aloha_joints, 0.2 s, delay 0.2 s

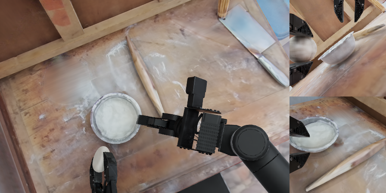R joints 18 -13 9 -112 -87 40 -41, 332 -63 87, 44 45 -78, -39 -68 -62, 34. L joints 12 30 -65 -82 -103 56 8, 287 90 89, 93 -30 -19, 4 63 -77, 53. Camera 188 5 1090, 21 -9 -97, -39 -92 0
[0.217, 0.528, -1.138, -1.430, -1.797, 0.983, 0.145, 0.49, 0.317, -0.224, 0.150, -1.954, -1.522, 0.697, -0.720, 0.31]

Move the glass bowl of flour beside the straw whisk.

[0.192, 0.526, -1.171, -1.372, -1.933, 1.015, 0.047, 0.31, 0.311, -0.241, 0.156, -1.941, -1.545, 0.696, -0.733, 0.30]
